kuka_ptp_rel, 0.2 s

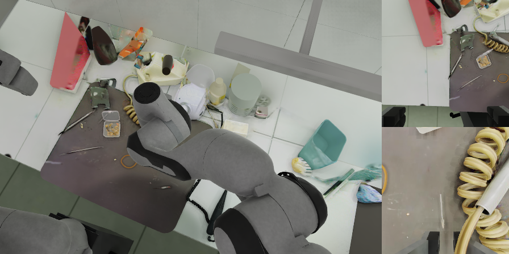R joints 36 52 21 -86 -21 133 14, 421 220 49, -3 -1 -100, 99 10 -3, 14. L joints 13 -34 21 -150 12 119 68, 308 553 337, 4 0 -100, 3 -100 0, 78. Camera 112 -33 1105, 33 14 -93, 39 -92 0

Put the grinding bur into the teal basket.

R: PTP_REL {A1 -0.04, A2 0.45, A3 -0.06, A4 -0.05, A5 -0.45, A6 0.66, A7 0.10}
R: GRIP(16.0)
